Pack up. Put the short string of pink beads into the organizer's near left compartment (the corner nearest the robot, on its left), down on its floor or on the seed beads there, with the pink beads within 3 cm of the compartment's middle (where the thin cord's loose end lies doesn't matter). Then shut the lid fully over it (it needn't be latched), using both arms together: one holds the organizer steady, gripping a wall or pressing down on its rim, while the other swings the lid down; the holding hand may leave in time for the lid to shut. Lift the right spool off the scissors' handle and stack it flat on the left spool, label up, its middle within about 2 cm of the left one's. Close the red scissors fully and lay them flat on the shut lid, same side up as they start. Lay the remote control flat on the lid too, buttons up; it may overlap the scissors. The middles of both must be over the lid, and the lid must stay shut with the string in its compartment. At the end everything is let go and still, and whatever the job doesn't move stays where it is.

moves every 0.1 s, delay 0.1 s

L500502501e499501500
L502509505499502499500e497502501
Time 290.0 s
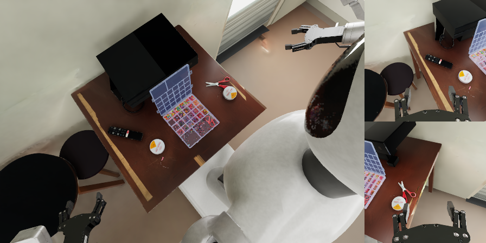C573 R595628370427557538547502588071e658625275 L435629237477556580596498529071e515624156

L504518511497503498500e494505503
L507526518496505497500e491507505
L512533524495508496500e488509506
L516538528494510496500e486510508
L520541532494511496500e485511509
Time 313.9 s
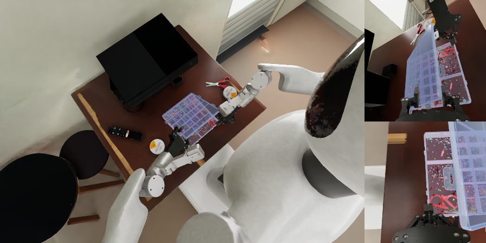C573 R540693310451577459435499576000e649626320 L503674294543549576555552435038e454598181

R507496505 L503514496503500502507
R507498504 L503513495502500502505
R507498505 L503513496501500502500
R508498506 L503514497502500502500
R508499506 L502513497
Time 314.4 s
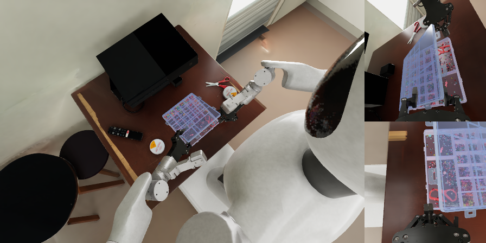C573 R543692313451577459435499576000e651623321 L505680293541547578553557438045e454601182

R509499506 L502513497502500502506
R510498507 L501512498503500502506
R511499509 L502512498502500502506
R511499509 L501511499
R508499506 L498506496
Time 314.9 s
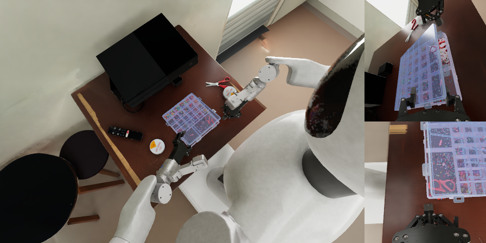C573 R547692316451577459435499576000e654620321 L505685292539545580552561440051e454604183

R506499504 L495502493
R503498502500499500540 L492501490
R502498501500499500540 L491501489
R500498500499500501540 L491501489
R500498500499500501540 L491501490
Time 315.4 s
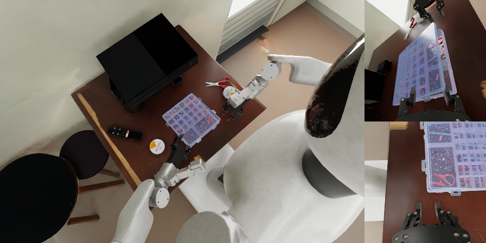C573 R549691318451577458435499576040e655617322 L503686288540545580552561440052e455601181

R500489500500500500530 L486488498492501500508
R500479500500500500518 L480476505484501499508
R500475499500499500505 L475463515484501500506
R501476499 L477464514484501500500
R501476499 L477463515484501500500
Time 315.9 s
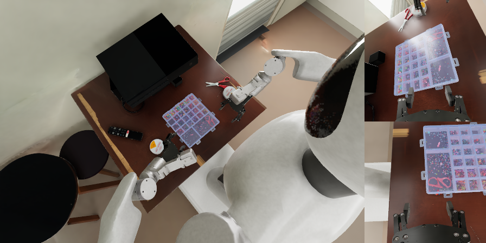C573 R549683318451577458435500576069e656614323 L495676288543563565553541425059e454595179

R501476499 L477463514483501500500
R501486499 L485476512491501501500
R501495499 L493489508
hold
hold
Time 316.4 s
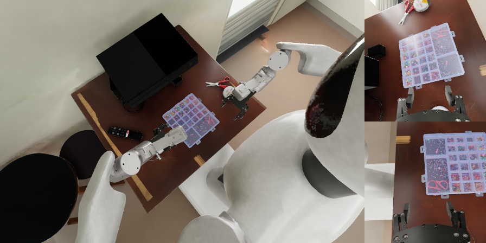C573 R549677318451577459435499576069e657610324 L489667292543572554552529420059e452593182

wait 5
L497502501e500500501
L492506501499500499500e498502504
L486513502496500497500e496504509
L479519503494499496500e493505514
L472523504494499497500e492506518
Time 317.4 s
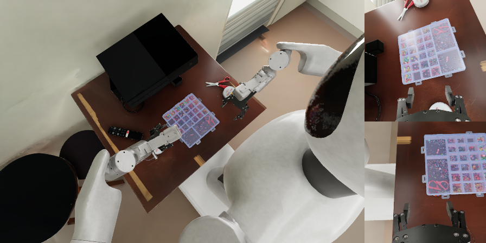C573 R549677318451577458434500575069e657610324 L484672292545573551553524419059e451594186

L466525503493499497500e491505521
L462526503491498497500e490505526
L457526503491498497500e490504529
L454523503492499498500e491502531
L450520502492499500500e492500532
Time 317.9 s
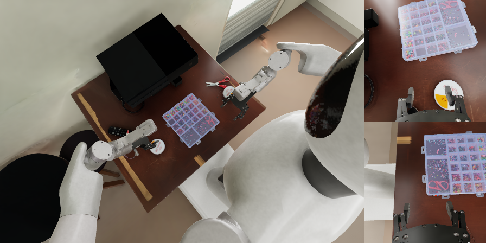C573 R549677318451577458434500575069e657610324 L464684293549577541556509417059e447596198

L448515502492498501500e493498532
L447509501492498502500e494496532
L449504501494499503500e495494530
L452499502495499504500e497493527
L457496501495499505500e498493524
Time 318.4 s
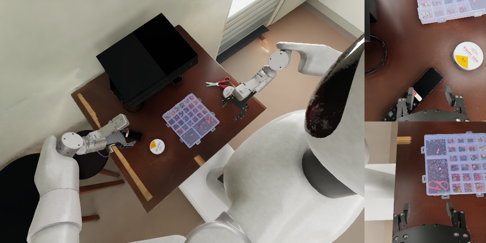C573 R549677318451577458434500575069e657610324 L441688293546583532557500418059e444595211

L464493502497499504500e499494519
L473493501498499503500e499495514
L484496500e500497508
L494499501e500498504
hold
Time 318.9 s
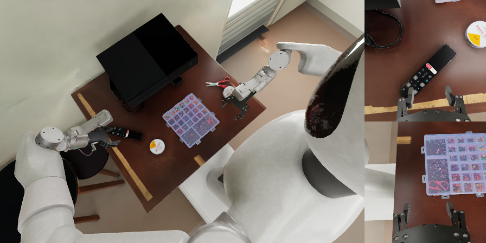C573 R549677318451577458434500575069e657610324 L427685293541586529559500419059e443592219

hold
hold
hold
R501501502501497500500
R502502505502494499500
R503504511505490499500
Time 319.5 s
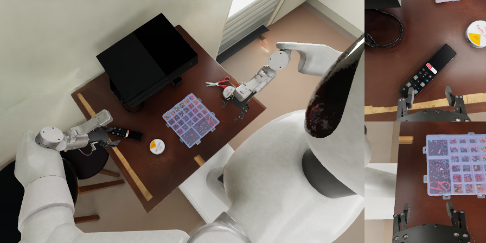C573 R550677317453577457432500573069e656610325 L427686293541586529558499419059e443592219

R502505515506486499500
R502505517506485499500e485499520
R500502518507486500500e485498520
R503503519507485499500
R502503517506485499500
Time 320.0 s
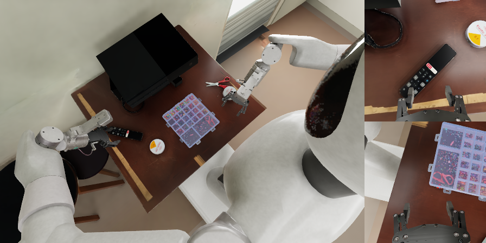C573 R553680324469583454414496551069e650611333 L427686293541586529558499419059e443592219

R499503516506486499500e484503515
R499503515506486499500e485498516
R502503518507485499500
R501503517507485500500
R501503516506485499500
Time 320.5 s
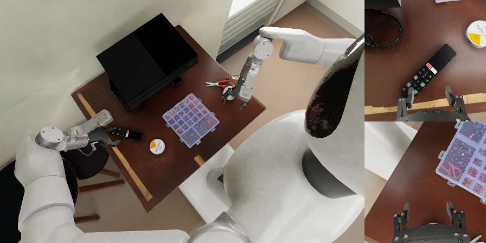C573 R555683330483588455403494525069e643611340 L427686293541586529558499419059e443592219

R502503518507486498500
R501501520508486499500
R501501518507487500500
R500500514504491500500
R501501512504492499500
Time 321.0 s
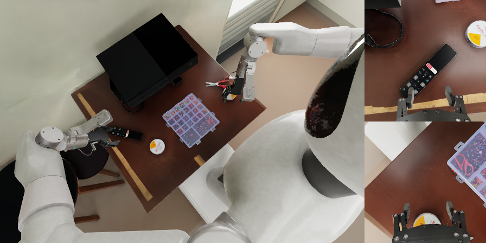C573 R557685335495592460400495503069e637606346 L427686293541586529558500419059e443592219

R501502511504491499500
R500502511504490499500
R498501508503494500500
R498500507503495500500
R500501507503494500500
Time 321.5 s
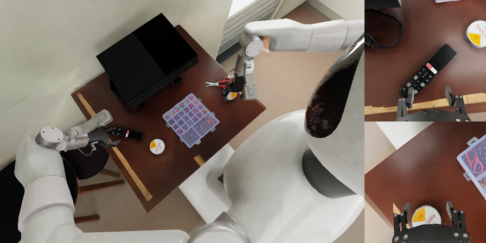C573 R559686339502594465401498488069e633602350 L427686293541586529558500419059e443592219

R500502507503493500500
R500502507503494499500e492490506
R500501506502495499500e492489507
R498499508503496500500
R498500507503496500500
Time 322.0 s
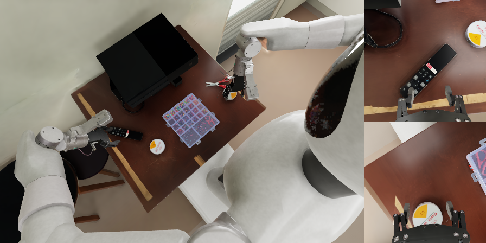C573 R560687342507595469402500478069e630599352 L427686293541586529558500419059e443592219

R500501504502495500500
R500501504501496500500e494490505
R500501504501497500500e493487506
R498499507502497500500
R498499506502497500500
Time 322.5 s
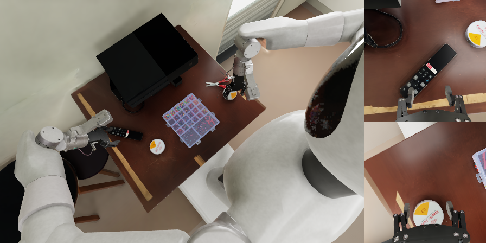C573 R560688343509595472404501471069e628596354 L427686293541586529558500419059e443592219

R499501504502496500500
R500501503502497500500e494490504
R500501503501498500500e493488505
R498498506502497500500
R498499505502497500500
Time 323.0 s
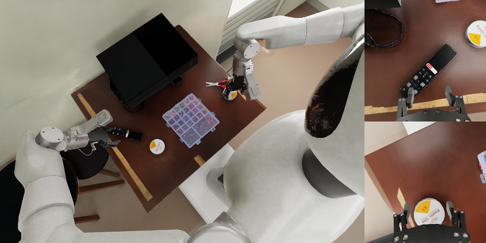C573 R561688344511596474406502467069e626593355 L427686293541586529558500419059e443592219

R499501504502497500500
R500501504501497500500e493490504
R500501504501496499500e492488504
R498498506502498500500
R497499503
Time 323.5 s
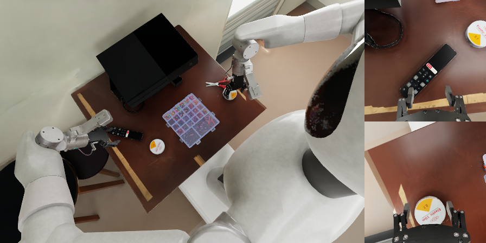C573 R561689346513596476408503462069e624591356 L427686293541586529558500419059e443592219

R499500501
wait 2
R499502501
R499505500
R499510499500502500500
R500514497500504499500
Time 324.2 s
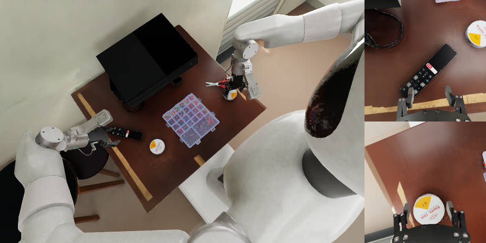C573 R560690346511597477407502463069e623590356 L427686293541586529558500419059e443592219

R500514498500503499500e490496504
R499514500e489495504
R497509506
R497508507
R497506507
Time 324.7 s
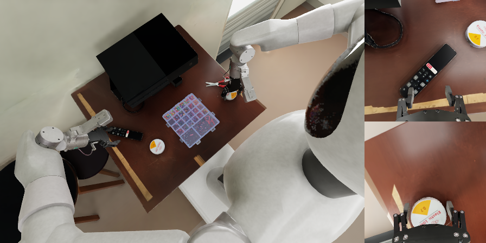C573 R559696347511597477406503466069e620590357 L427686293541586529558500419059e443592219

R498503508
R497501508e492494503
R497500507e492492503
R497499506
R498499503
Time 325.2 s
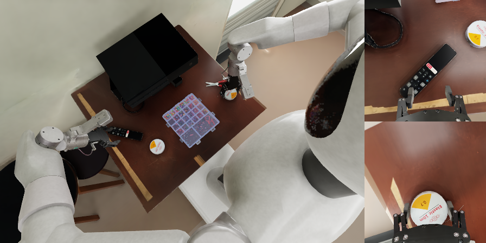C573 R558697350512597477406503466069e617589358 L427686293541586529558500419059e443592219

R499500500500500500486
R499500500500500500486
R500500500500500500490
R500500500500501500490
R500500500500501500490
R500499500
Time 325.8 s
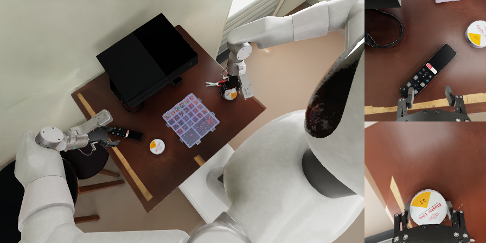C573 R558697350512597477406503466066e617589358 L427686293541586529558500419059e443592219

R500497500
R500492498
R500487494
R499480487
R498474481e506484499
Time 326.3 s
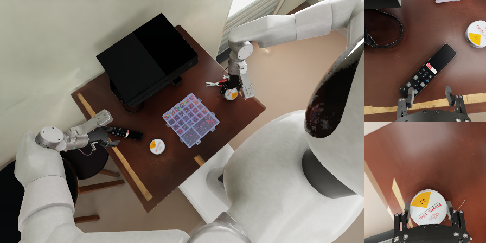C573 R559692348512596476406504467066e618587358 L427686293541586529558500419059e443592219

R497475480e505482499
R498478483
R499487490
R500494495
R500498498
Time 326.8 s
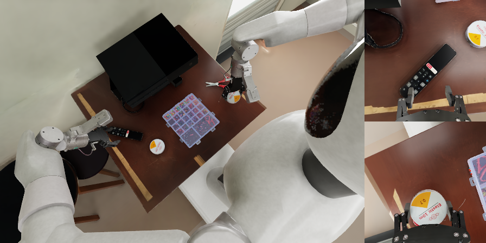C573 R558684340511597477406503466066e620582358 L427686293541586529558500419059e443592219

Re497494500
Re497494501
hold
hold
hold
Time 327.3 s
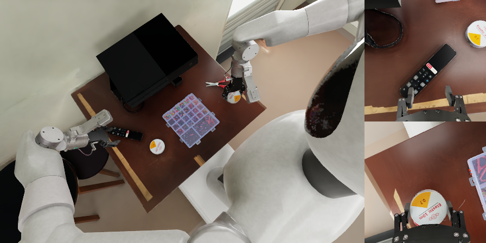C573 R558684340511597477406503467066e619580358 L427686293541586529558500419059e443592219

hold
R496500499e498500501
R486500496499503502490e492501502
R472502491498508503490e485502504
R458503487497512505490e476504506
R445504482496515506490e468506506
R436504479496518506490e462509506
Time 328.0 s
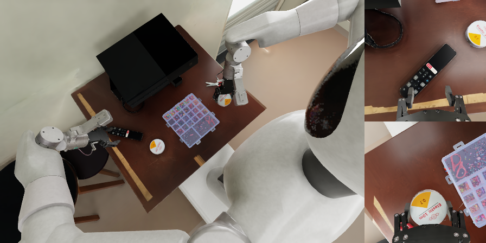C573 R541684335500596471401495484066e610582359 L427686293541586529558500419059e443592219

R429504474496519506490e456512504
R425504470496520506490e453515501
R424504466495521505490e451518498
R427504463495522504490e450520494
R433505460495522502490e450521489
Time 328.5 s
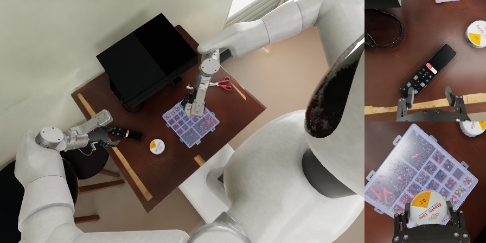C573 R503685321478592469404485525066e588589359 L427686293541586529558500419059e443592219

R442505457495520499490e452522486
R451505456496518497490e455522482
R461505456496517496490e459521480
R471505457496514495490e465519480
R480505461497511494490e470517480
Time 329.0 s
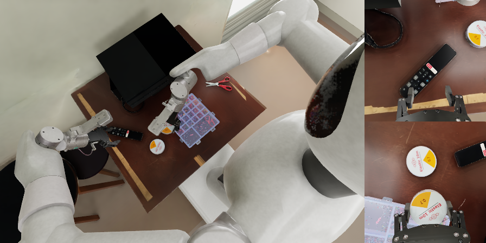C573 R480687301473592471418493556066e568598352 L427686293541586529558500419059e443592219

R486504467498509494490e476514482
R492502474498506496490e483511486
R495501484499503498490e490506492
R498501494e496503496
hold
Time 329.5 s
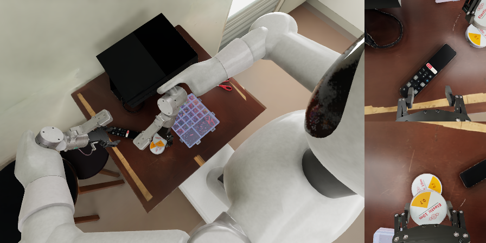C573 R476688290476593471423500564066e560603346 L427686293541586529558500419059e443592219

hold
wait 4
R497503497
R494505493
R493507490
R493507490
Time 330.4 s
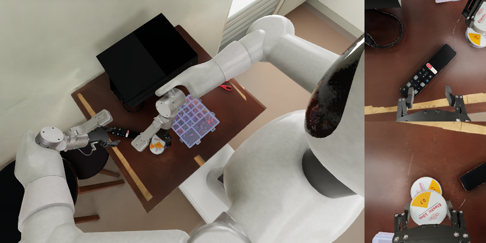C573 R474689288476593472423499564066e558605344 L427686293541586529558500419059e443592219

R493507490
R493507490
R497508493
R500509497
R501509500
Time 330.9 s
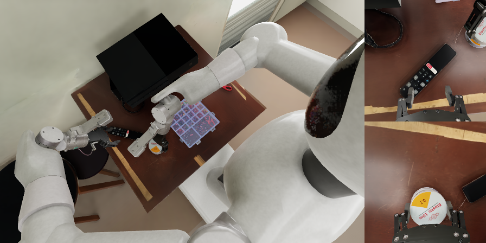C573 R472692285475593472423499564066e555607341 L427686293541586529558500419059e443592219

R501507500
R501505499
R500503499
R500502500500500500514
R501501500500500500505
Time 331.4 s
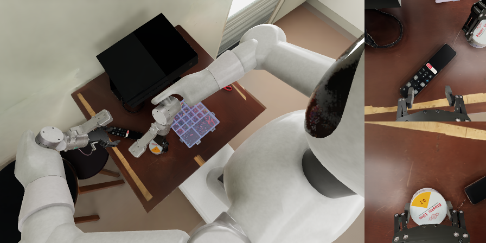C573 R471694285475593472423500564066e555608340 L427686293541586529558500419059e443592219

hold
hold
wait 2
R500496500
R500491500
R499484501
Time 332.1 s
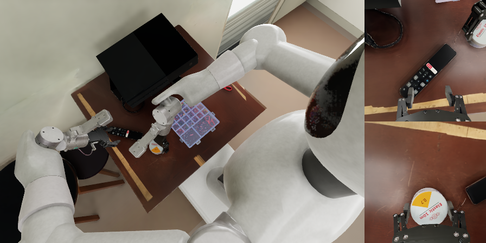C573 R472694284476593472423500564069e555607340 L427686293541586529558500419059e443592219

R498480501
R502483503
R507487506
R518482512
R526474517
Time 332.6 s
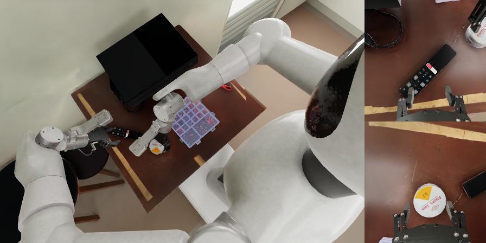C573 R475687285476593471423500564069e558604344 L427686293541586529558500419059e443592219

R532467523
R536463525e537469527
R533466523e534468522
R526472522
R516482514
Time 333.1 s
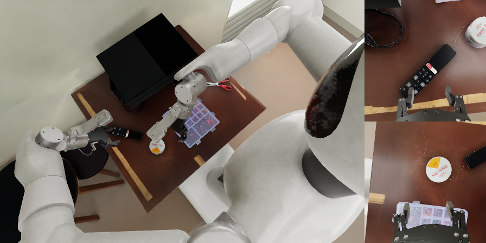C573 R493671295476593471423500564069e573594355 L427686293541586529558500419059e443592219

R509489508
R503494504
R500497502e500491501
R499498501e498492500
R499498502
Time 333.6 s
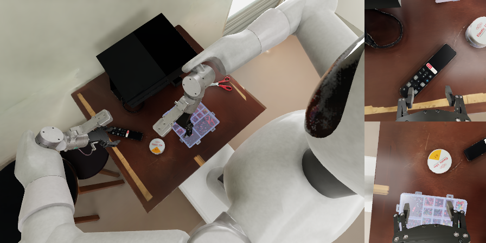C573 R495669297476593471424500565069e578590357 L427686293541586529558500419059e443592219

R499498501
hold
hold
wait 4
R502503507500501499500e503498501
R510512527502505498500e514493504
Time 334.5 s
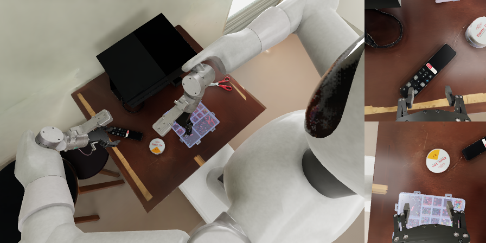C573 R495669297476593472423500564069e579588357 L427686293541586529558500419059e443592219

R520522557504512498500e530487508
R533528581505519497500e546482510
R547529595504523497500e557480508
R560528598503527498500e565480503
R569526594502530499500e569483497
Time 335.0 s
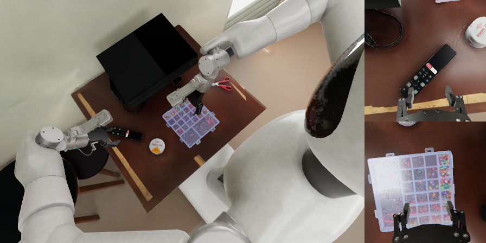C573 R514682334473595484447499585069e599581359 L427686293541586529558500419059e443592219

R573522581501530500500e568488491
R571519564500529502500e562493486
R563516546499526503500e554497484
R549513530499521502500e541500485
R530507517499513502500e524501490
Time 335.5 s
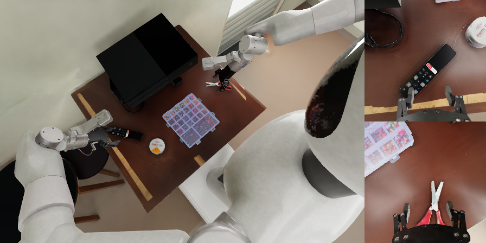C573 R543692361467594496487499599069e625577356 L427686293541586529558500419059e443592219

R512503507499505501500e510500495
R503500503
hold
hold
hold
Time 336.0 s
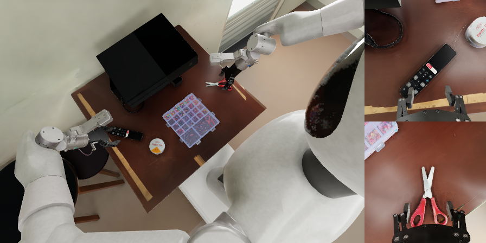C573 R548693364466594498494500600069e630577354 L427686293541586529558500419059e443592219

R501501501500501500486
R500502500500501500486
R500503500500501500490
R499504499e507513498
R498503499e508515497
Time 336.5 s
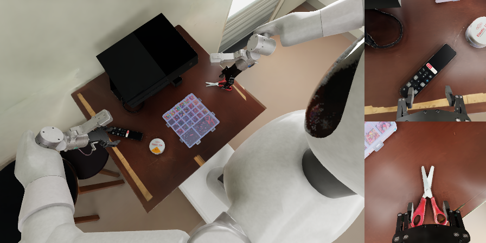C573 R548693364466594499495500600056e630578354 L427686293541586529558500419059e443592219

R502506496
R502506497500501499500
R500503499
R499502499e505510498
R499503498e506511497
